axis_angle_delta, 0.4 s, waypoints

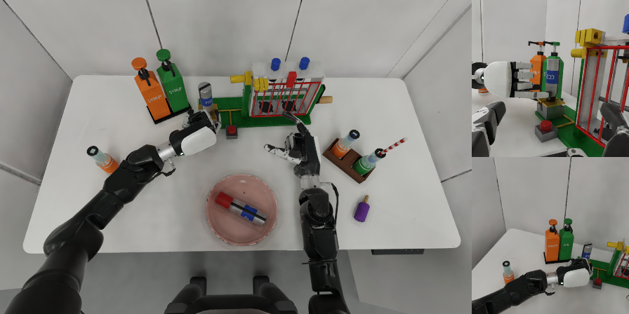R 485 -134 130, 46 88 13, 88 -47 6, 99, tips 0 87 186, 2 211 176, 0 118 110, -25 125 117, -49 124 113. L 572 72 81, 99 -5 -16, -4 -100 3, 61, tips 7 108 192, 6 189 187, 10 119 114, 34 124 118, 58 125 113. Camera 151 2 717, 40 -3 -92, -2 -100 3

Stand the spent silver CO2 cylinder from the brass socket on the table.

left position: 4.6 -0.6 -0.1; rotation: 0.38 -0.90 0.21 1.1; gripper: 6.0
